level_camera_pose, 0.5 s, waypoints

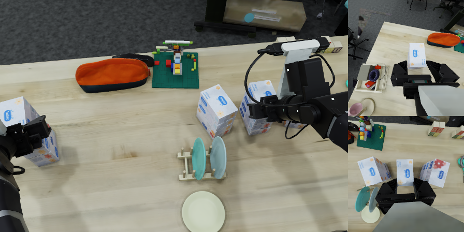R 255 642 392, -10 83 55, 98 -1 19, 57. L -372 575 290, -26 65 71, 94 0 34, 80. Camera 768, 0 87 49, 100 0 0
R564661348490583555598499519057 L407644322474565571594500534080

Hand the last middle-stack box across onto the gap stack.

R564661348488584553598500521084 L407645323475566571594499534042
